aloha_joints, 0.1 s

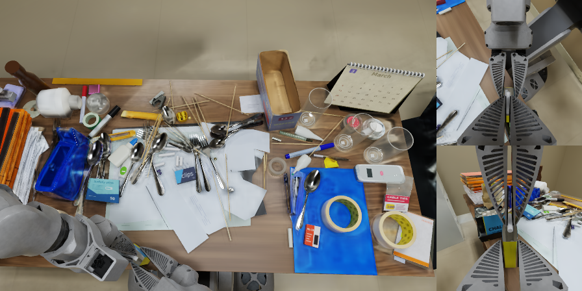R joints -95 -36 -36 -128 14 -33 15, 381 125 48, 44 77 -47, 86 -50 0, 30. L joints -21 59 122 -120 -23 21 -61, 388 137 110, -13 -22 -97, -87 50 1, 7. Camera 404 -78 812, 34 2 -94, 3 -100 -1
[-0.365, 1.030, 2.137, -2.098, -0.396, 0.362, -1.066, 0.06, -1.661, -0.629, -0.621, -2.233, 0.252, -0.574, 0.256, 0.25]

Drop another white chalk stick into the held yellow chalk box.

[-0.358, 1.028, 2.138, -2.095, -0.395, 0.362, -1.058, 0.03, -1.661, -0.629, -0.621, -2.233, 0.252, -0.574, 0.256, 0.24]
